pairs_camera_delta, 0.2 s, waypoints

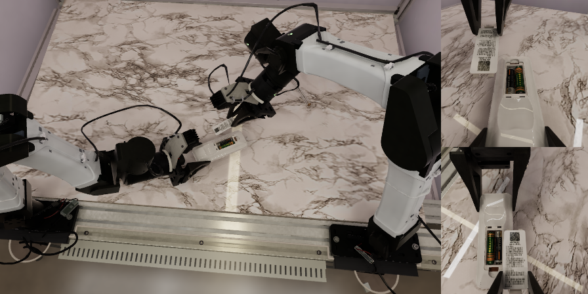R 31 -66 699, -58 56 60, -41 -83 38, 22. L -47 18 723, 84 -19 50, 42 82 -38, 51. Camera 716, 0 -41 -91

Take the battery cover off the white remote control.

R: position x=-5 y=-14 z=+35 rotation rx=-3.8 ry=-5.3 rz=+2.3 grip=-6 | L: position x=+1 y=+3 z=+6 rotation rx=+0.0 ry=+0.3 rz=+0.1 grip=-41
